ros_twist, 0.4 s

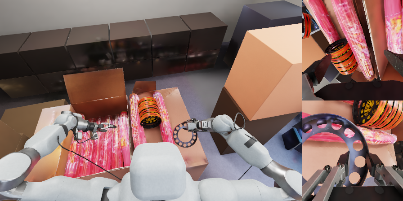R 444 -199 924, 46 52 -72, 83 2 55, 33. L 418 283 955, 30 -64 -71, 15 77 -62, 100. Camera -117 3 1839, 66 1 -75, -2 -100 -3

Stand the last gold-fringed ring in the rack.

right_twist: {linear: {x: 0.042, y: 0.211, z: 0.115}, angular: {x: 0.09, y: -1.07, z: 0.09}}
right_gripper: {position: 0.000}
left_twist: {linear: {x: 0.000, y: 0.000, z: 0.000}, angular: {x: 0.00, y: 0.00, z: 0.00}}
left_gripper: {position: 0.100}
